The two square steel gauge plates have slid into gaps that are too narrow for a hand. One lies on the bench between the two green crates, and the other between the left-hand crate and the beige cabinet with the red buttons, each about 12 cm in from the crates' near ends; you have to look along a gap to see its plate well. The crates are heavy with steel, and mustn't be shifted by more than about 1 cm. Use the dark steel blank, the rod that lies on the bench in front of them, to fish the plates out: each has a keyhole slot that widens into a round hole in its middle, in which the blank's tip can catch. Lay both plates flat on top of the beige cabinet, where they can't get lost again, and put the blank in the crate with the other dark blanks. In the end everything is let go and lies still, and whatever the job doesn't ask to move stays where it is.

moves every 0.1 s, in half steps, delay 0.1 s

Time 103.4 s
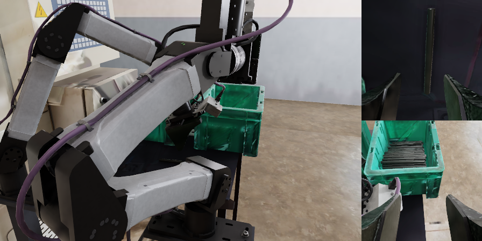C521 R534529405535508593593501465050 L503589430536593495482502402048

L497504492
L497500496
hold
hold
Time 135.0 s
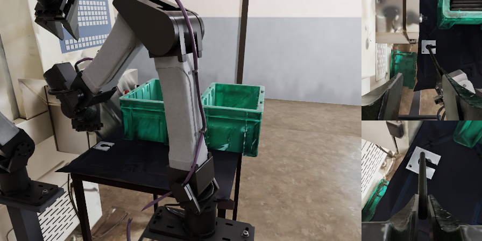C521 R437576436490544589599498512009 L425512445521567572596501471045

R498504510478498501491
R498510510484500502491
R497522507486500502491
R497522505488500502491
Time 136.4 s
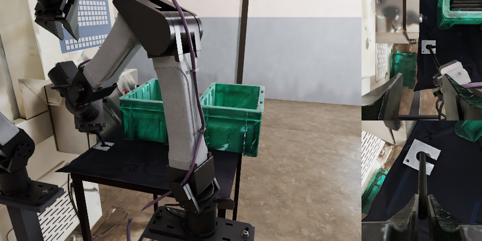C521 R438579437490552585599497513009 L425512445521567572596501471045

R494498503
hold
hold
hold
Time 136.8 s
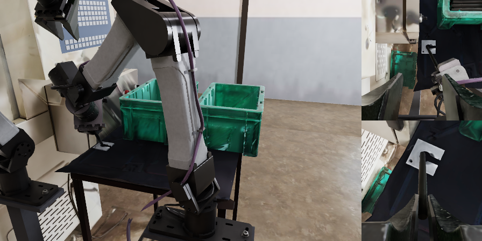C521 R437580438489553584599499513009 L425512445521567572596501471045

R504504497
R504504497
R504504497
R502502498
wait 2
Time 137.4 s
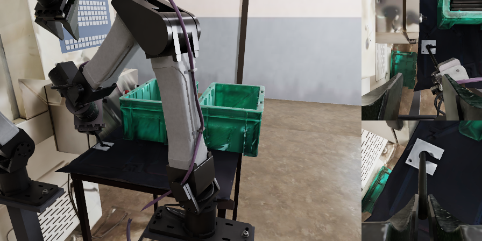C521 R437580438489553584599499513009 L425512445521567572596501471045

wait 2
R501502496
R501506494
R502506488
R503508481
R506508475
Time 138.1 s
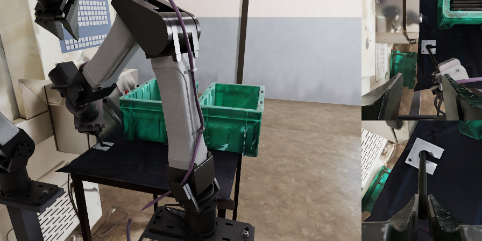C521 R437580438489553584599499513009 L425512445521567572596501471045

R509510468
R514510459
R515510453
R517508449
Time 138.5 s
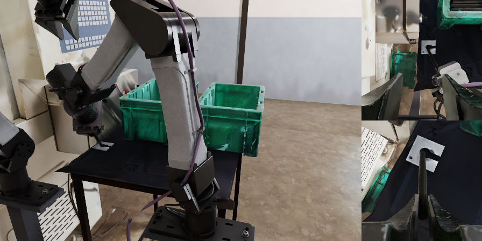C521 R437581436490553584599500512009 L425512445521567572596501471045

R517504451
R518502455
R519502465
R521502466
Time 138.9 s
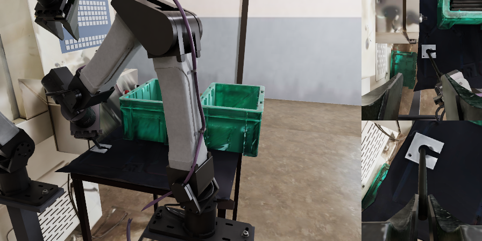C521 R436581431489553584599500513009 L425512445521567572596501471045

R521502466
R523502462
R523502462
R524502468
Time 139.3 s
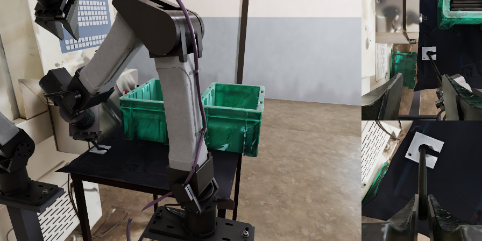C521 R436581429489553584599501513009 L425512445521567572596501471045

R522502474
R523502478
R523502480
R523502480499500494491
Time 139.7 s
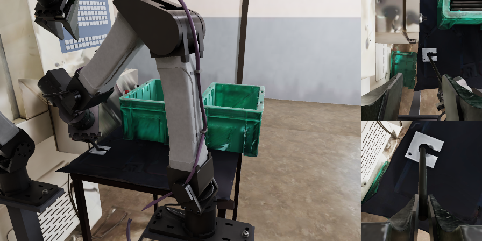C521 R436581428489553584599501512009 L425512445521567572596501471045

R521502481499500494491
R518500483
R511500492
R508500497
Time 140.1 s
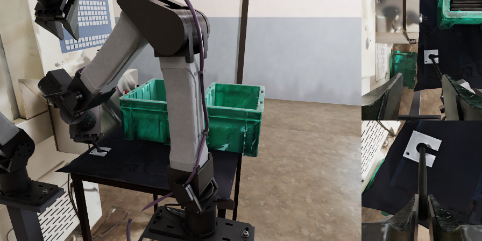C521 R438581425489553584599500513009 L425512445521567572596501471045

R506500499
R504500501
hold
hold
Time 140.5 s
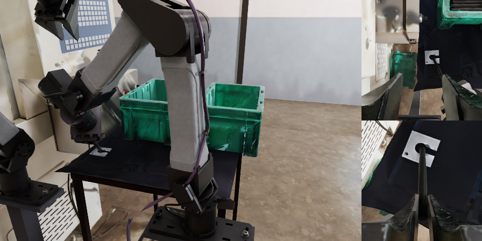C521 R439581425490553584599499513009 L425512445521567572596501471045

hold
R500486502
R500472502
R505456503
R507442507
R514426510501496504491
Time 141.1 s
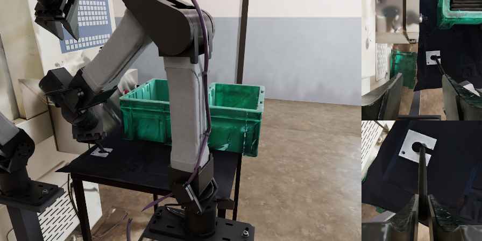C521 R442580424492555583599496513009 L425512445521567572596501471045

R518412513499490506491
R533408515497484507491
R541412516495478505491
R530430512494476503491
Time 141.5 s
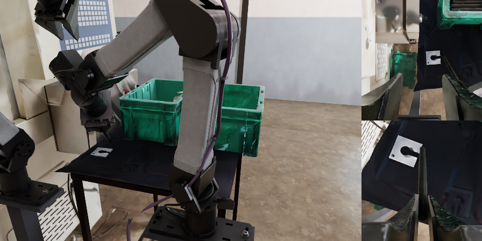C521 R449570424490555583599497514009 L425512445521567572596501471045

R531440505492472501491 L510510499491494495500
R535444503492470499491 L520518497483490492500
R535442505492470501491 L525522494476486491500
R537436505494468503491 L529522492474484488500
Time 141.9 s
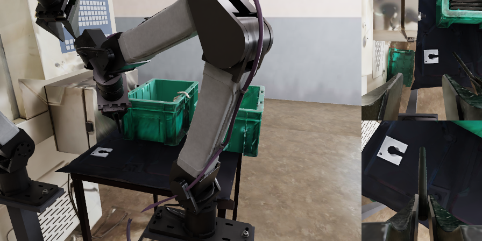C521 R459562425485559579598497520009 L426514445520569569597498474045

R537432507496464503491 L530520487474482486500
R531430507499464504491 L524516484476482485500
R531424507501464506491 L526512482476482485500
R531422507501460506491 L530516481471480484500
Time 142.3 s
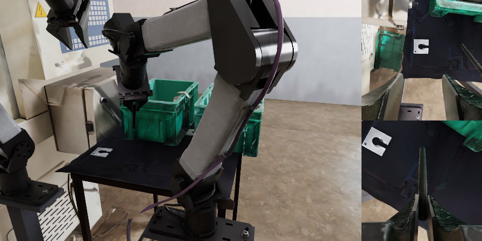C521 R470556425480563575596497528009 L430519445517577561598492483045

R527426508501462506491 L532518481472482486500
R505438507503466508491 L536522481467482485500
R480452503505470507491 L539524478465480481500
R470462504507476509491 L543526477461476480500
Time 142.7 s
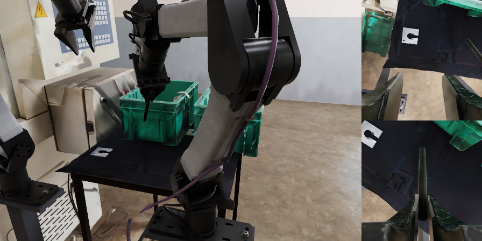C521 R479551426475566571594498535009 L434523445516584551599485494045

R473460510509482509491 L545530475459476480500
R474456516512486510491 L546530473457474480500
R474456518512488510491 L546528473456474478500
R478460517512490510491 L546528473456474478500
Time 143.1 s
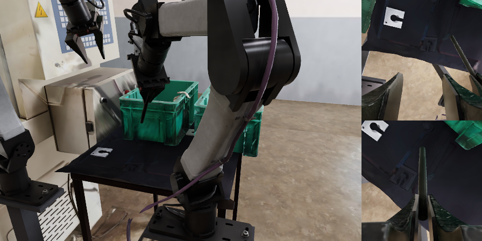C521 R477550424471567568591499540009 L441529443518591537597477509045

R486476514509494507491 L548528473456474478500
R490488512505496505491 L548530471455474481500
R494490511505498503491 L546534471451474481500
R496492511 L546538471449474483500
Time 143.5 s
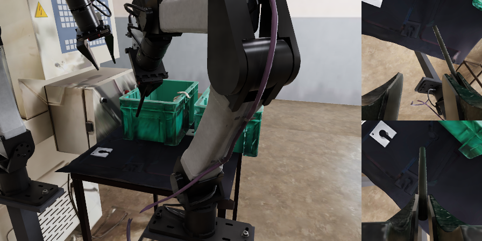C521 R476547425466564569590500544009 L448533442524594523592470525045

R497496509 L544540471449472483500
R499500506 L545538473449472481500
L547534477451472481500
L550532482452472479500
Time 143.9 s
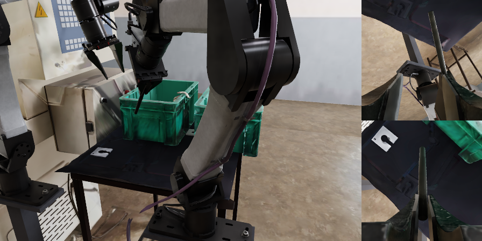C521 R475546426465562570590500544009 L454539438529596505586472542045

L552534484452472479500
L550538484459476482500
L550542484465480485500
L546542485476486487500
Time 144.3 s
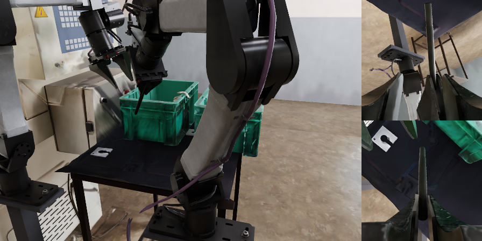C521 R475546427465563570590500544009 L460546437536593491578475557045

L541542488482492491500
L538536486489496494500
L529522490491498493500
L525520488491498495500
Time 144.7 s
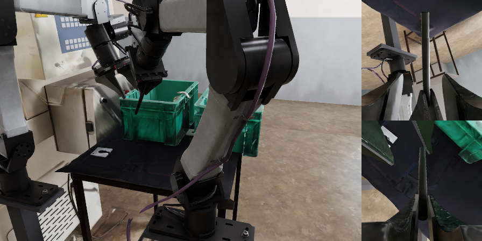C521 R475546427465563570590500544009 L464552436539591488575476562045

L521518489491498497500
L518520485491500497500
L518520485491500497500
L516522485492500499500
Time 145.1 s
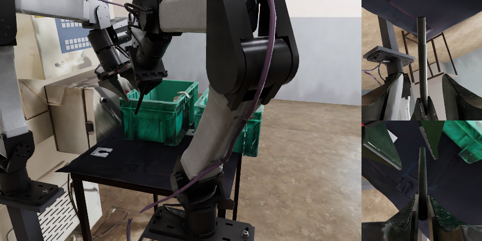C521 R475546427465563570590500544009 L466555436540591489574475562045

L516520485492500499500
L516518485492500499500
L512516486490500500500
L508512487490500500500
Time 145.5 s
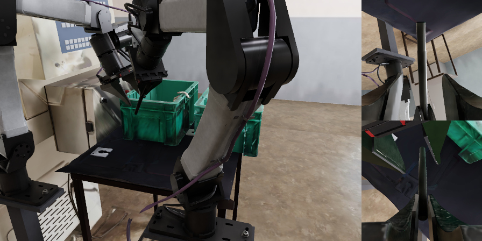C521 R475546427465563570590500544009 L468557435540591489574475562045

L506508487490500500500
L506508485490500500500
L506506485490500500500
L504506483490500500500
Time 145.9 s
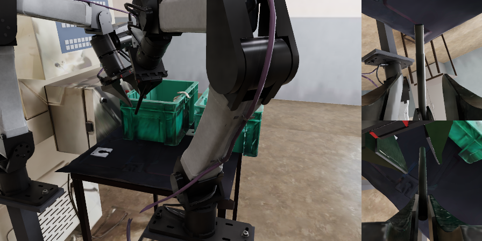C521 R475546427465563570590500544009 L468558436541591489574475562045

L504504485492500501500
L502502490494500501500
L503500493
hold
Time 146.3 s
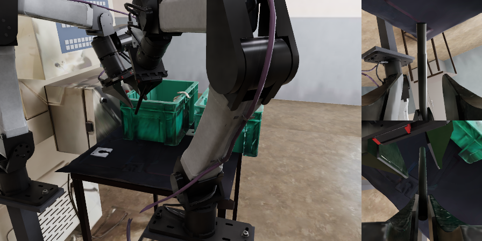C521 R475546427465563570590500544009 L469559434541590486574476563045

hold
hold
hold
L498500498498500500460
